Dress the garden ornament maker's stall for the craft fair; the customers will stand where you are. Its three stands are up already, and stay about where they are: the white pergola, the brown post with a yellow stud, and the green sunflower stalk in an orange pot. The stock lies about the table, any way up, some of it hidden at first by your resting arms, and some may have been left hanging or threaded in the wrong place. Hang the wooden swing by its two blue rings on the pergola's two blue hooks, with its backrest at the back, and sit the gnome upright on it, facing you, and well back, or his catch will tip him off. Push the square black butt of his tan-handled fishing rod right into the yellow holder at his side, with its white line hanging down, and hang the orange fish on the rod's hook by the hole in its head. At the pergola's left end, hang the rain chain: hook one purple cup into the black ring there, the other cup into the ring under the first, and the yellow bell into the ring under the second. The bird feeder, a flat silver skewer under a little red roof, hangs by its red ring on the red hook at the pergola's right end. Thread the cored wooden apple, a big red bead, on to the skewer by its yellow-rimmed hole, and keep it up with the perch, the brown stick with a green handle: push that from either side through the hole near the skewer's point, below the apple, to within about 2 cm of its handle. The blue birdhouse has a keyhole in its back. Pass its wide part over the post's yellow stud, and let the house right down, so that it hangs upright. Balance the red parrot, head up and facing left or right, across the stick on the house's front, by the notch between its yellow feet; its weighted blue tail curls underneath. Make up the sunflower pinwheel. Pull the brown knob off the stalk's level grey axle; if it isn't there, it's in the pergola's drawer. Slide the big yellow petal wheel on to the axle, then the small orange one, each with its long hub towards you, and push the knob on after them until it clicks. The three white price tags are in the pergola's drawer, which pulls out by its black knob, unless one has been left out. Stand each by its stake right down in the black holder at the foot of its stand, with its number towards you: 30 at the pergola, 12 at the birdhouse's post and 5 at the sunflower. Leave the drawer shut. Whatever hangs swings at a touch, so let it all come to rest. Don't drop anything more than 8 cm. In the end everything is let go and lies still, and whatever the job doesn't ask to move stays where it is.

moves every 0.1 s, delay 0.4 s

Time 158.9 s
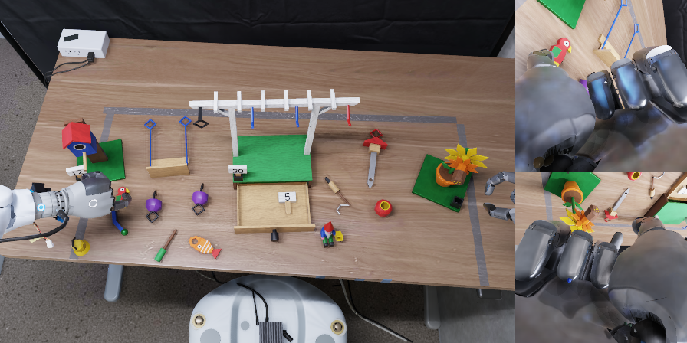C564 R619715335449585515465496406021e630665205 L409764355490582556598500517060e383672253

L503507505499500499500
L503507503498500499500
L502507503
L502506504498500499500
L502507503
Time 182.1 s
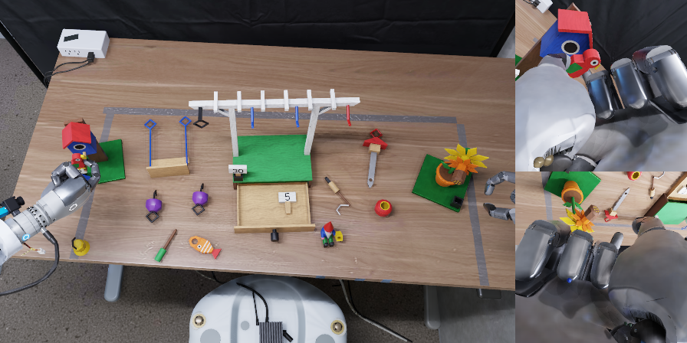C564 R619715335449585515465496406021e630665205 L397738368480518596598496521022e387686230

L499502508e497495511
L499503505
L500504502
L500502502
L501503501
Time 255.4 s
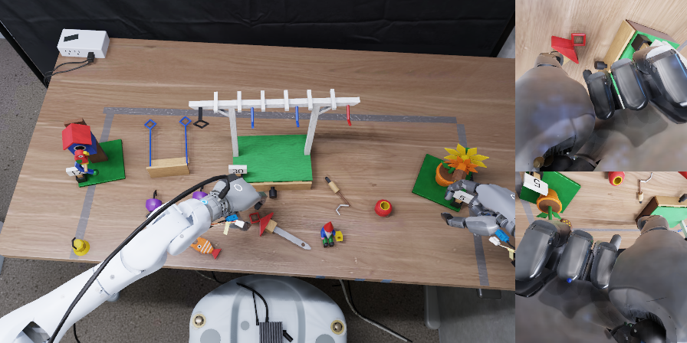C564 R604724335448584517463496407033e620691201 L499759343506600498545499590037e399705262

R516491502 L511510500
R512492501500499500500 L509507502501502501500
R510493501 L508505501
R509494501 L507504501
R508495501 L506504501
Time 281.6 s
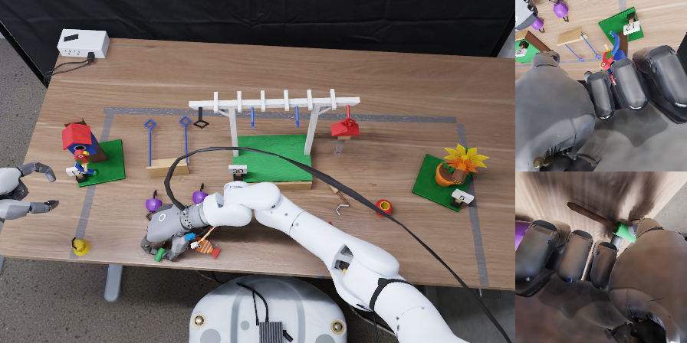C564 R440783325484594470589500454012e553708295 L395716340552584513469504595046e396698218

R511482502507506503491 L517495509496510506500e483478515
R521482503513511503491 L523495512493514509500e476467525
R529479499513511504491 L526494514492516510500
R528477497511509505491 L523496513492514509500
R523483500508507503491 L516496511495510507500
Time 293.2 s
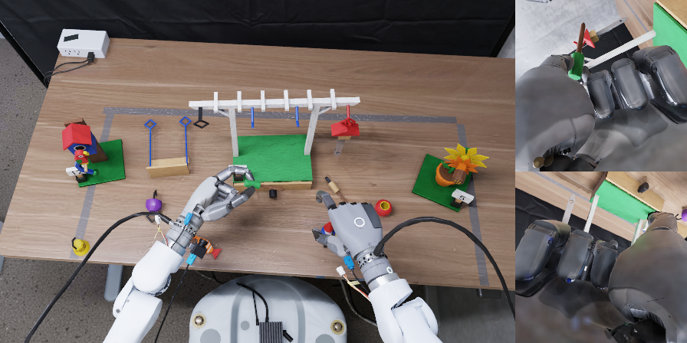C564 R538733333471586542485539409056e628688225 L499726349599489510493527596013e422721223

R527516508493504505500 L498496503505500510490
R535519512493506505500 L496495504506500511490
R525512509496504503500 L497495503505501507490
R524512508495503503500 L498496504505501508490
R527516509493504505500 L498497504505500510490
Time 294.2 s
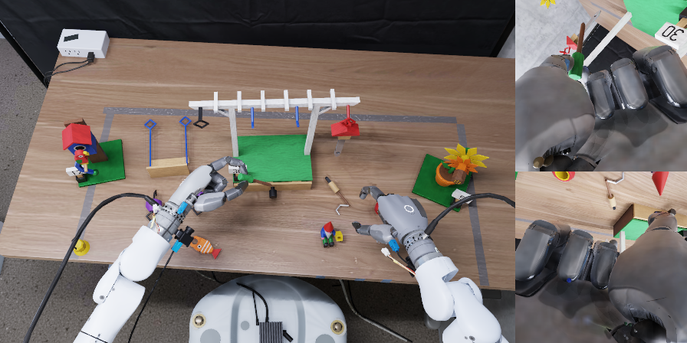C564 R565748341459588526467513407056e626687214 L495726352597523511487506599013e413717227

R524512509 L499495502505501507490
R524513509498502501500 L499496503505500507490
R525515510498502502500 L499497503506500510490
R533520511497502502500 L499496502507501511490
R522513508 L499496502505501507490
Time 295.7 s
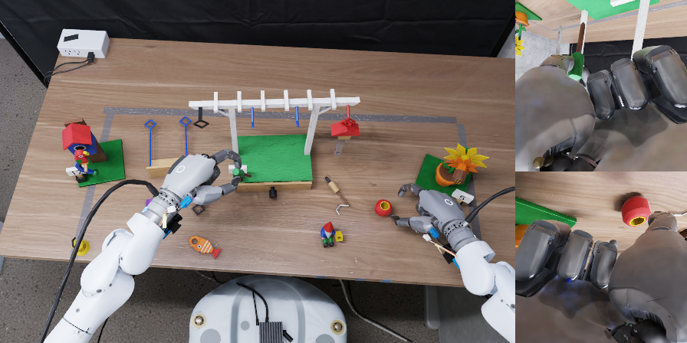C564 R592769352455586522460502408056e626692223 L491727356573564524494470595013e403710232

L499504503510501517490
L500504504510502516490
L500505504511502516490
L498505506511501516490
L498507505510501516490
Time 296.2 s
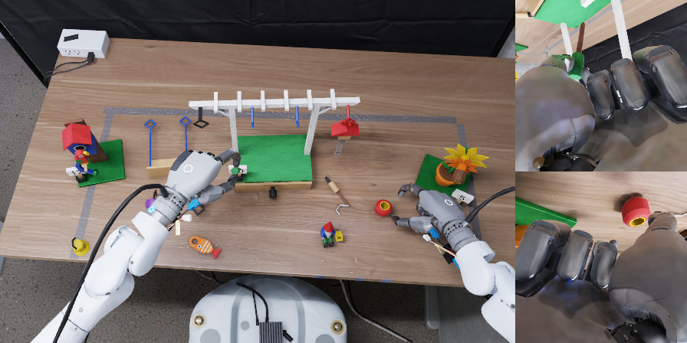C564 R592770352455587522460502408056e626692223 L490729358553576537507453588013e398706236

L497507506510502516490
L497508506510502516490
L495508508511501516490
L496508508511501516490
L495509508510502516490
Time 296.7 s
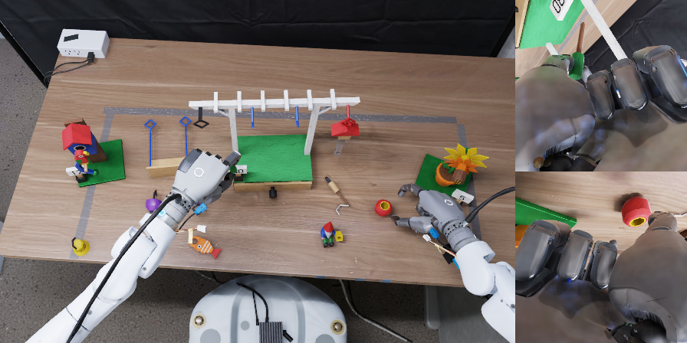C564 R592770352455587522460502408056e626692223 L488732361531580552524440577013e396704239

L495509508510502516490
L494510509510502517490
L495510509510502516490
L494510510510502516490
L495509510510502516490
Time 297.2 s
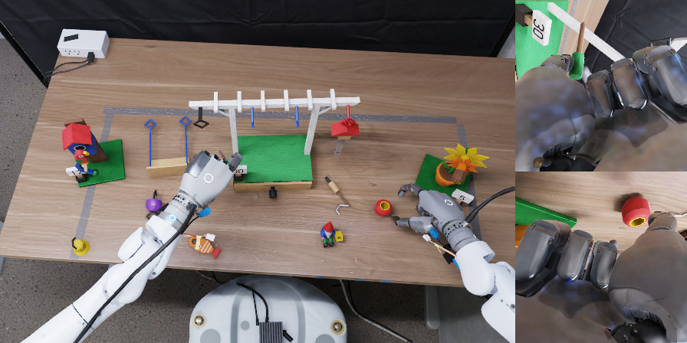C564 R592770352455587522460502408056e626692223 L484737366508572569545436562013e396704243

L498505506506501510490
L499505505505501508490
L498504506506502510490
L498506506506502510490
L499503504504502506490
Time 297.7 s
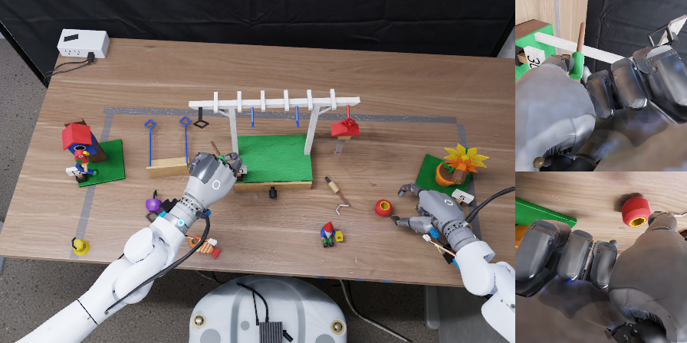C564 R592770352455587522460502408056e626692223 L482741370493560580562440550013e397705246

L499503503503501505490
L499502505505501507490
L499504505505502508490
L499505505504502508490
L500502503503501505490
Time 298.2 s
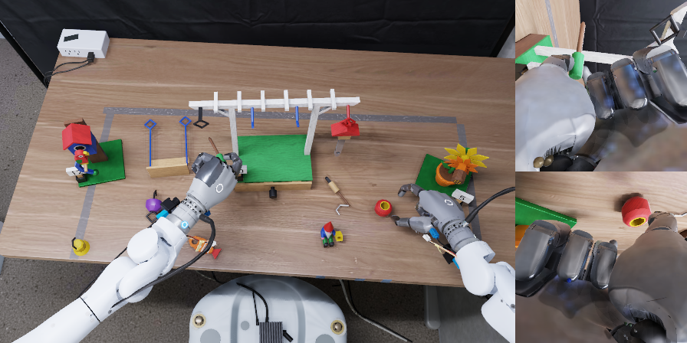C564 R592770352455587522460502408056e626692223 L481743372488551585571445544013e397705247

hold
hold
hold
hold
R494509502500499501500
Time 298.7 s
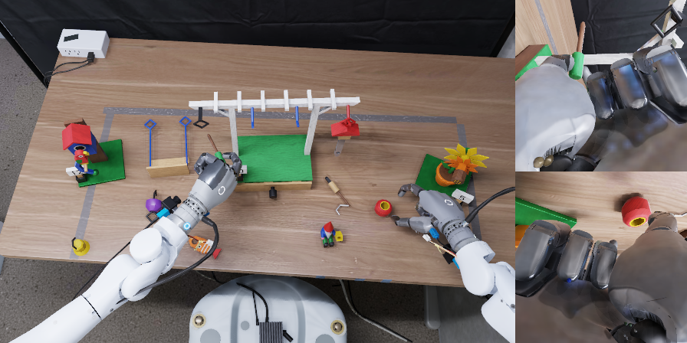C564 R592770352455587522460502408056e626693223 L480745374484544589578450539013e398706249

R490516504
R491514503
R492511504
R494511504
R494511503
R495509502
R496507502
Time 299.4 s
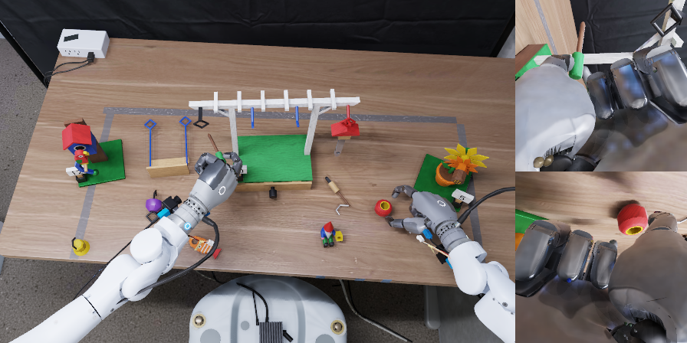C564 R589774353454586521462502408056e625695225 L480745374484543589578450538013e398706249

R497504501
R497504501
R497505502
R497506502
R497505502
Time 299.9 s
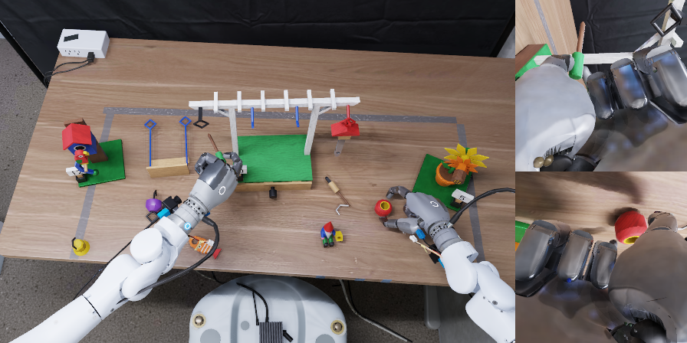C564 R587779354454586521462502408056e623699227 L480745374484543589578450538013e398706249

R498503501
hold
hold
hold
R500500500500500501460
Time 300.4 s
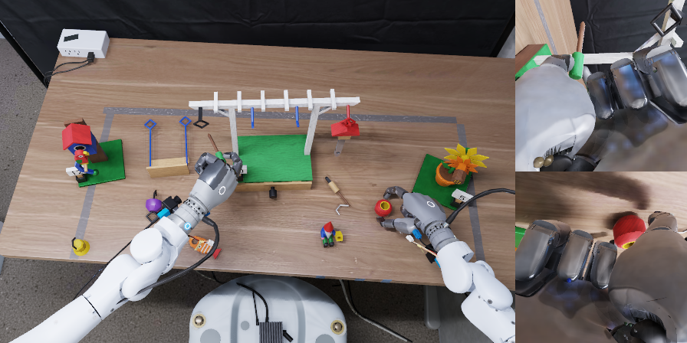C564 R586781355454586521461502408056e622700228 L480745374484543589578450538013e398706249

R500500500500500501460
R500500500500500500462
R500500500500500500462
R500500500500500500462
hold
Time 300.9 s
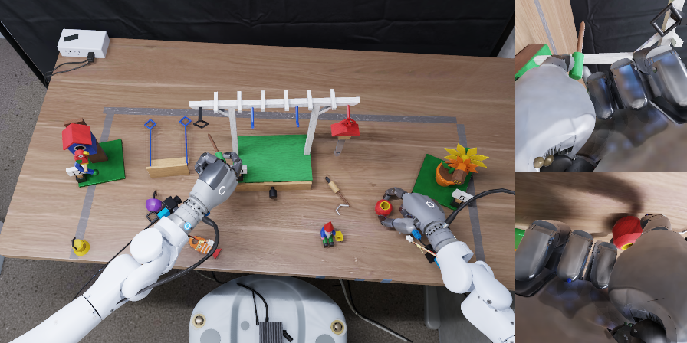C564 R586781355454586521461502408041e622701228 L480745374484543589578450538013e398706249

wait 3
R500481500500499499490
R501463501501498497490
R502468503504496490490
R501486502505494484490
R499497500505493483490
R498498501505492483490
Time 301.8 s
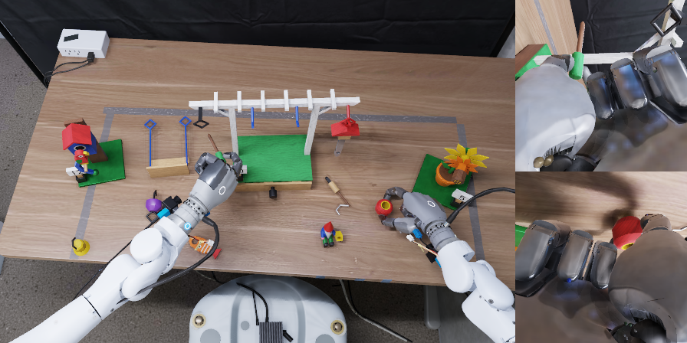C564 R586777355454586521462502408041e623699228 L480745374484543589578450538013e398706249

R499500501505492483490
R499500503505493483490
R499499504505493483490
R498499503505493483490
R498499503505493483490e499503503
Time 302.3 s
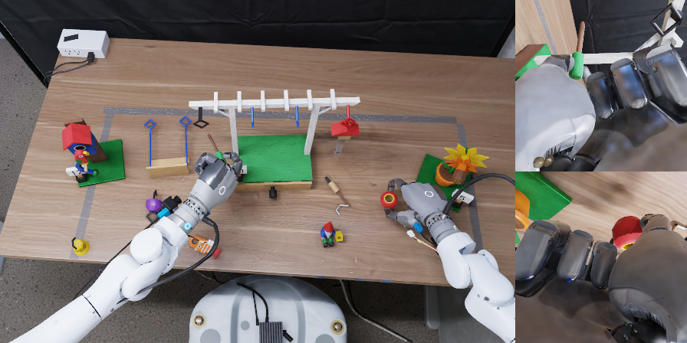C564 R587771357477594525475519405041e628692229 L480745374484543589578450538013e398706249

R498500503505493483490e498506502
R499500504505493483490
R499500504505493483490
R499500503505493483490
R499500503505493483490
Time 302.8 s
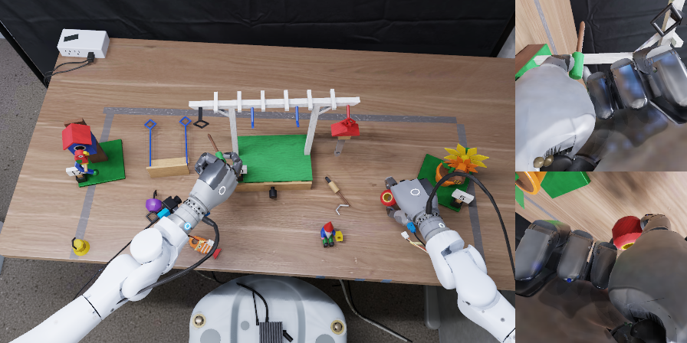C564 R588770358504595531495532405041e629690233 L480745374484543589578450538013e398706249

R500500503505493483490e497508501
R500500504505493483490e496509500
R501501504505494484490
R501501504505494484490
R501501503505493483490
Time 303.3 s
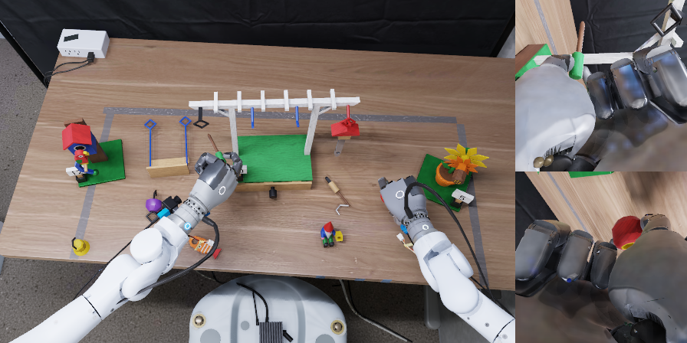C564 R588770360529586541518537409041e628691235 L480745374484543589578450538013e398706249

R501501503505493483490
R501501503505494483490
R501501504505494483490
R501502504505493483490
R502501504505493483490
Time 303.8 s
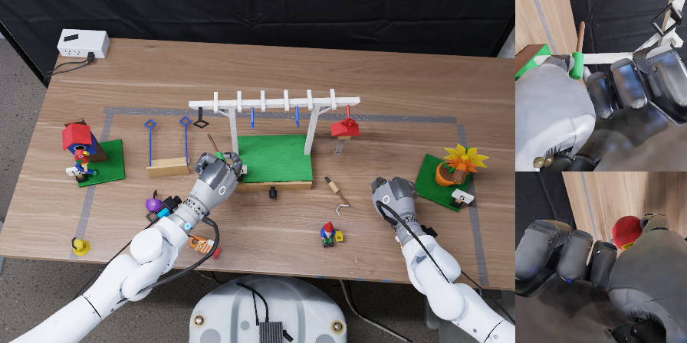C564 R588770362549568555543535417041e627694236 L480745374484543589578450538013e398706249

R502502502503497490490e497506499
Re497505497
hold
hold
hold
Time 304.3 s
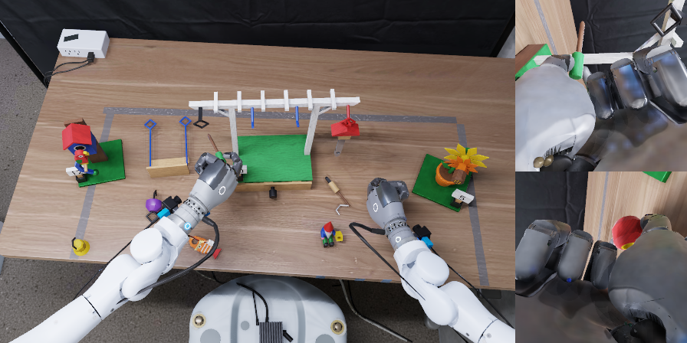C564 R589770364559548565561526425041e626696238 L480745374484543589578450538013e398706249

hold
R501503500
R500506500
R499507500501500501490
R499505500
R500505500
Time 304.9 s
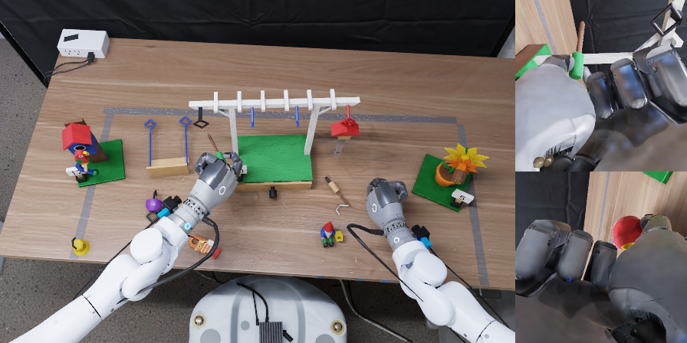C564 R589770364559548565560527425041e625697237 L480745374484543589578450538013e398706249

R499506500
R499507500501501501490
R499505501
R499506500
R499505501501500500490
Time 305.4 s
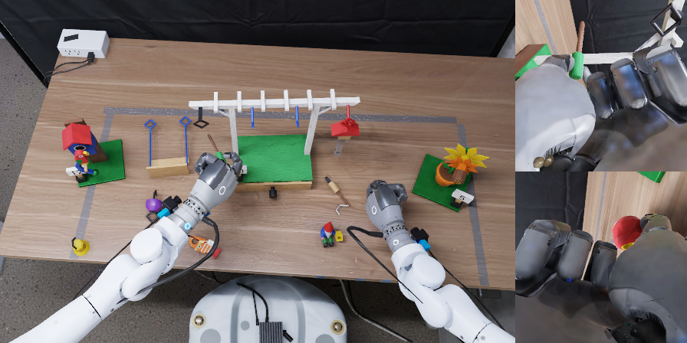C564 R589774364559548565560527425041e624700237 L480745374484543589578450538013e398706249

R499507501502500501490
R499505500
R500504500
R500502500
R499502500
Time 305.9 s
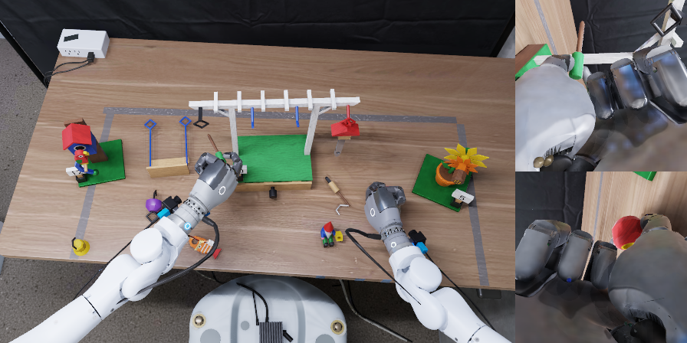C564 R589776364560547565559529425041e622702237 L480745374484543589578450538013e398706249

R499501501
R498502501
R499502501
R499502500
R499502500
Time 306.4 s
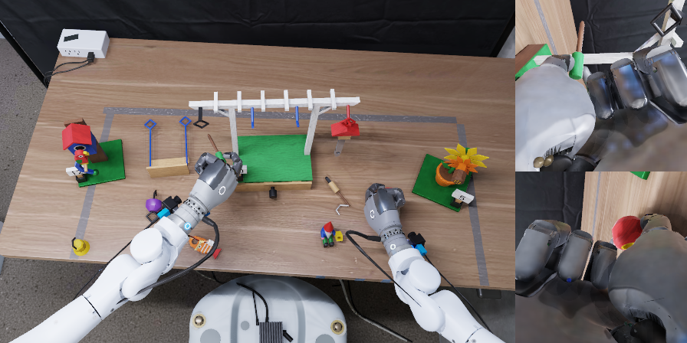C564 R590778364560547565559530425041e621704236 L480745374484543589578450538013e398706249

R499502500
hold
hold
hold
R500500500
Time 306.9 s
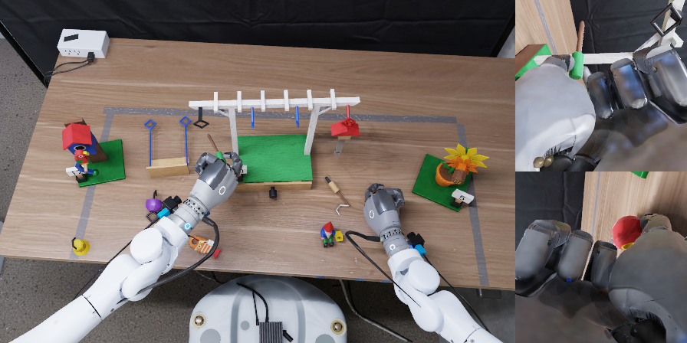C564 R589779364559547565559530425040e620705236 L480745374484543589578450538013e398706249

hold
hold
hold
R500500500500500500520
R500500500500500500520
R500500500500500500518
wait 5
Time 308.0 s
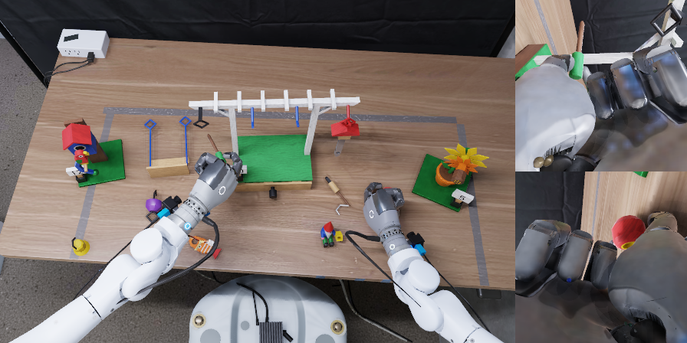C564 R589779364559547565559530425055e621704236 L480745374484543589578450538013e398706249

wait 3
R492493490
R483486480
R477483476
R483484482497498504500
R489484487493496508500
R497482496491494510500
R501483501490494510500
R505484504490494510500
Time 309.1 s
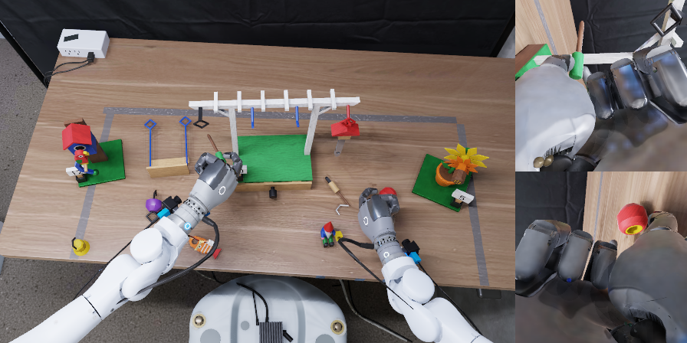C564 R583774356558550564558530424056e624699234 L480745374484543589578450538012e398706249

R504484504490494511500e511465507
R505484504490494511500e508469505
R506485504490494511500
R508492507494496506500
R507499509498498502500
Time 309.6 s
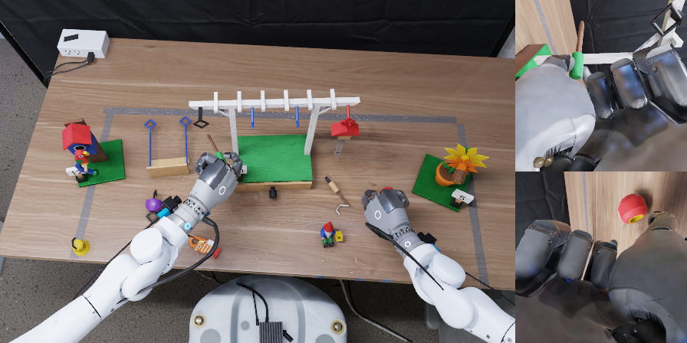C564 R583769355540572557559527424056e631683238 L480745374484543589578450538012e398706249

R503504506498499502500e496522492
R502503507499499503500e495526490
R504500509500500503500
R504501509499500502500
R501500507e495517497
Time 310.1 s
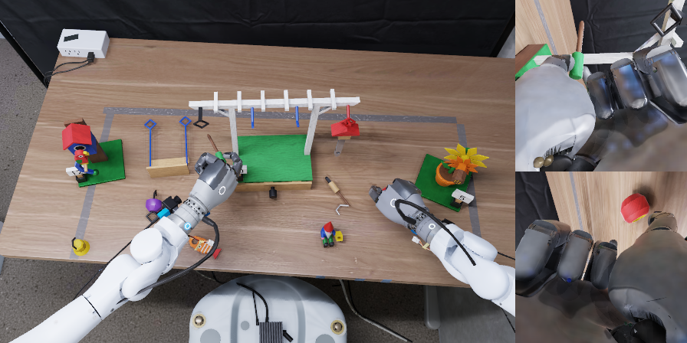C564 R585767356528582551561526425056e633675240 L480745374484543589578450538012e398706249

R499499505e495515495
R500496504
R501497503
R500498501
hold
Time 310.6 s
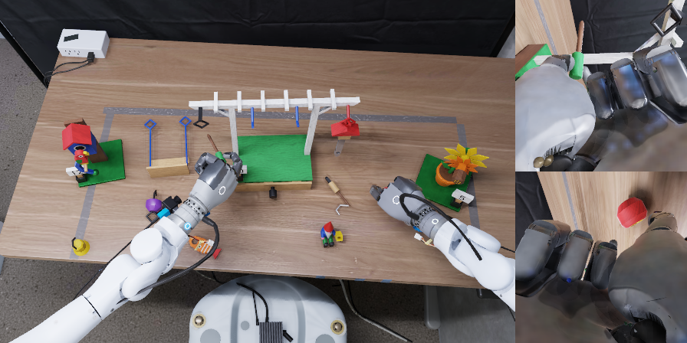C564 R586769358525584548560526424056e631684238 L480745374484543589578450538012e398706249

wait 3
R500502502500499501500
R500505503
R502507505
R501507505499499501500e494516500
R502506505e493516500
R503504507
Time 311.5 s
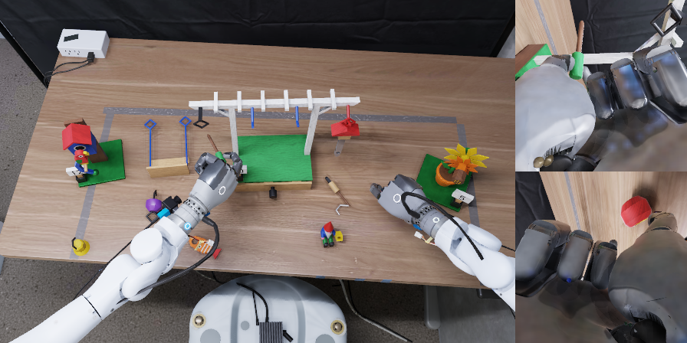C564 R587769359524584549561527425056e630686237 L480745374484543589578450538012e398706249

R503503507500500501500
R501505505
R502506505
R502506505
R502507504
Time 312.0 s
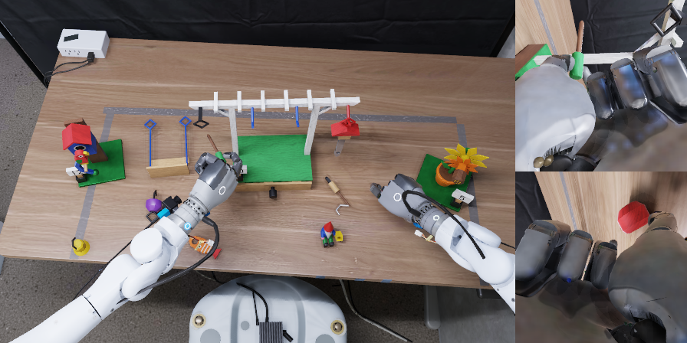C564 R587773361522585548561526426056e628691238 L480745374484543589578450538012e398706249

R502506505
R501506505
R501506505
R501505503
R501504503
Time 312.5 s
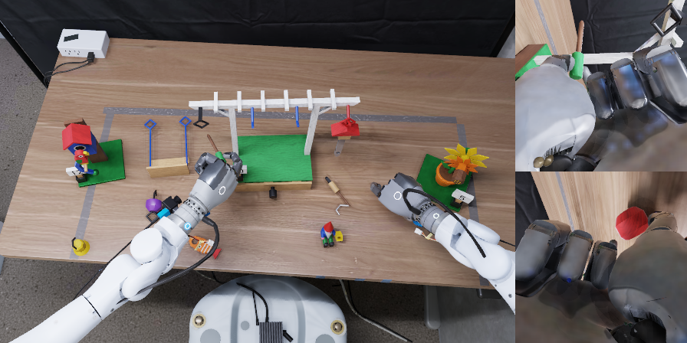C564 R589776363522585548561526426056e627694240 L480745374484543589578450538012e398706249

R501504503
R501504503
R501504502
R501503502
R501502501
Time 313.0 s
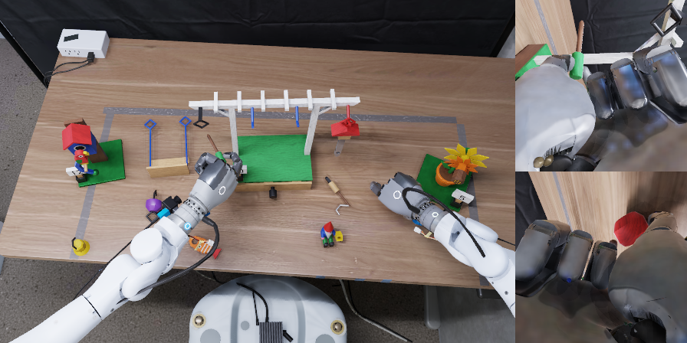C564 R589778364522585548561526426056e626695242 L480745374484543589578450538012e398706249

hold
hold
hold
R500500501500500500460
R500500501500500500460
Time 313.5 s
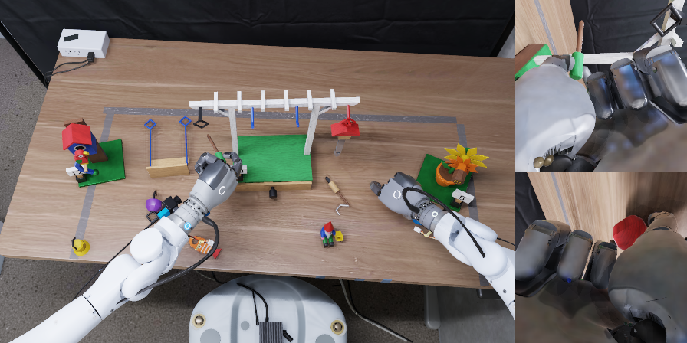C564 R590779365522585548561526426056e626696243 L480745374484543589578450538012e398706249

R500500500500500500462
R500500500500500500462
R500500500500500500462
hold
hold
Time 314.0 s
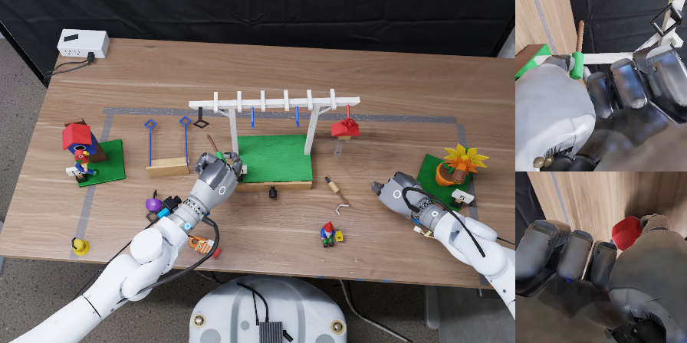C564 R590779365522585548561526426040e626696243 L480745374484543589578450538012e398706249

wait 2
R497482501500500501490
R494464501499501503490
R492468505497503508490
R492485505495505513490
R490497506493506516490
R490498509493506516490
R488498510494506516490
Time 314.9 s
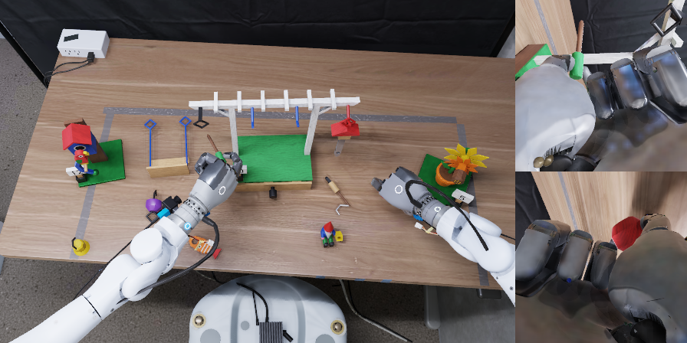C564 R588772366519586547559528424040e627694242 L480745374484543589578450538012e398706249

R487499510494507516490
R486500509493507516490
R486500509493506517490
R486499509493506517490
R487500509493506516490
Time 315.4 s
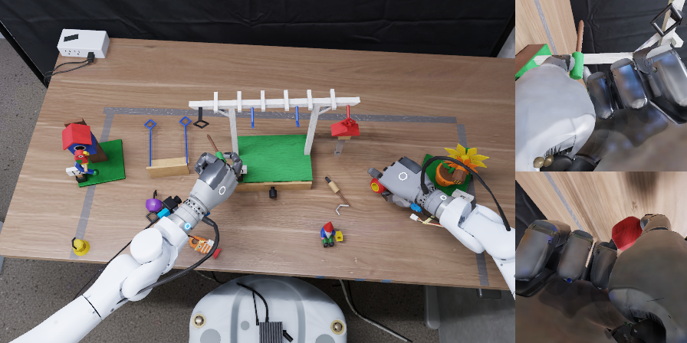C564 R581769369495594535540534415040e624699246 L480745374484543589578450538012e398706249

R486500509493506516490
R486500509493507516490
R486500509493506516490
R485501508493506516490
R486501508493506516490
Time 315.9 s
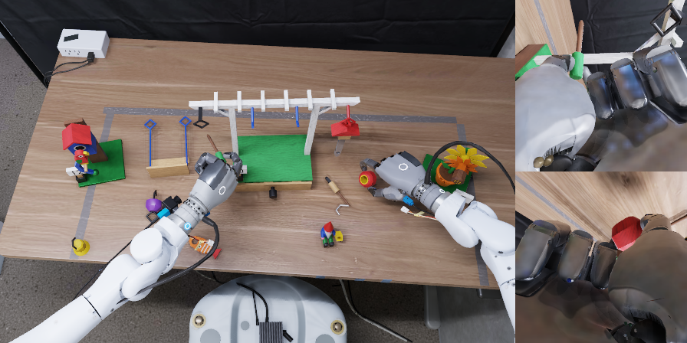C564 R574769372472592527522533408040e619705251 L480745374484543589578450538012e398706249

R485501508493506517490
R485501508493506517490
R485501508493506516490
R485501507493506516490
R485501507493506517490
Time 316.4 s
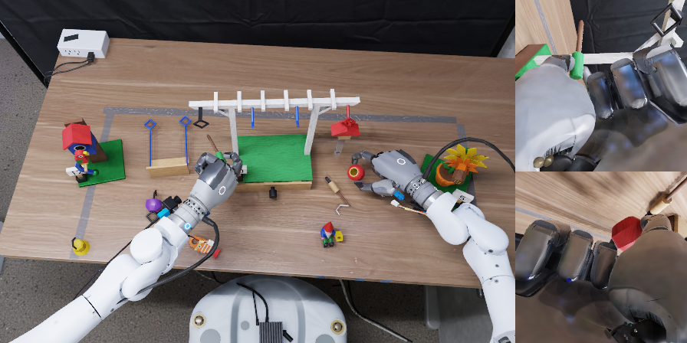C564 R567769376449583521503526404040e613711255 L480745374484543589578450538012e398706249

R490501504496504510490
R491501504496503508490
R491499505496504510490
R491501505496504510490
R495501503497502506490
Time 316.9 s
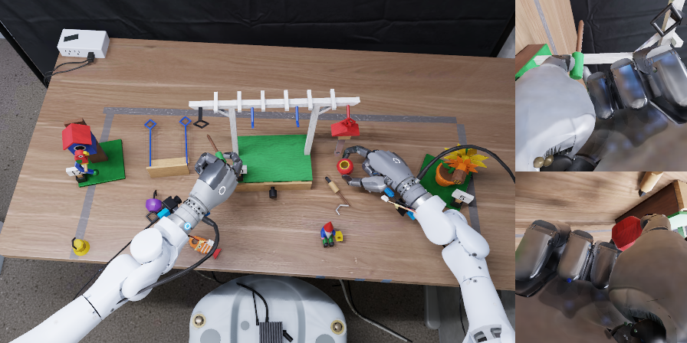C564 R560770380428567519486514402040e605716259 L480745374484543589578450538012e398706249

R496500502497501505490
R494499503497502506490
R492499504497503507490
R493500504497503508490
R495501502497502506490
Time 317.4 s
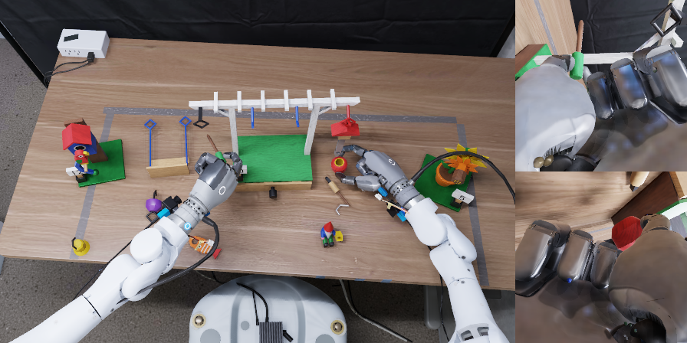C564 R557770382421558520480507402040e601719260 L480745374484543589578450538012e398706249

R498501501499501503490
hold
hold
hold
R500498501
